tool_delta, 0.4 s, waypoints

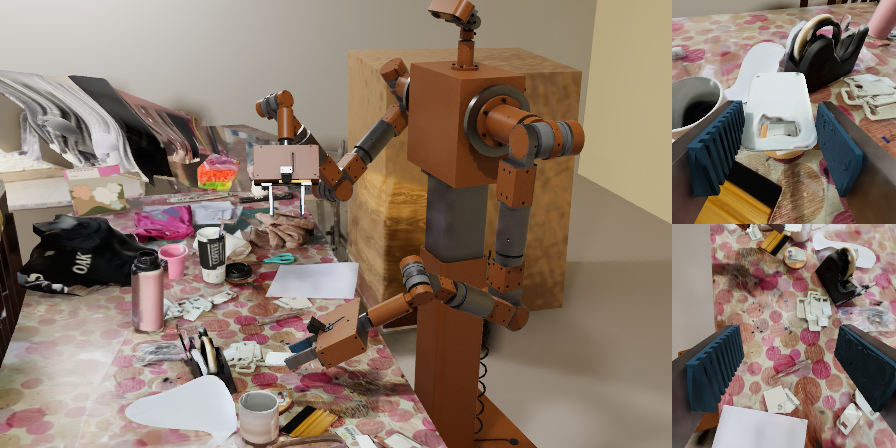R -117 600 1736, 3 81 -58, -100 -1 -7, 63. L -83 782 1367, -86 50 8, 9 0 100, 45. Camera 904, 0 34 94, 100 0 0

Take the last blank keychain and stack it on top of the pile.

R497498505500500501501 L461500552500500500494
